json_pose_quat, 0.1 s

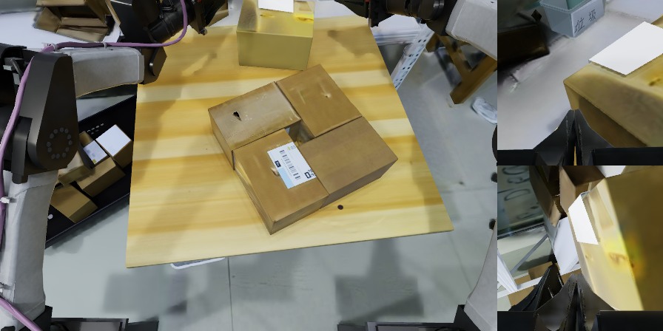R 632 -186 154, 75 52 -40, -34 -22 -91, 0. L 649 68 137, 70 -71 8, -70 -70 -10, 0. Camera 57 -1 548, 44 1 -90, 1 -100 0
{"right": {"position": [0.632, -0.186, 0.154], "rotation": [0.484, -0.741, 0.392, -0.252], "gripper": 0.000}, "left": {"position": [0.649, 0.068, 0.137], "rotation": [0.250, 0.611, -0.293, 0.692], "gripper": 0.000}}

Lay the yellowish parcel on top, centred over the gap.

{"right": {"position": [0.633, -0.176, 0.128], "rotation": [0.480, -0.738, 0.408, -0.241]}, "left": {"position": [0.656, 0.061, 0.133], "rotation": [0.250, 0.605, -0.281, 0.702]}}
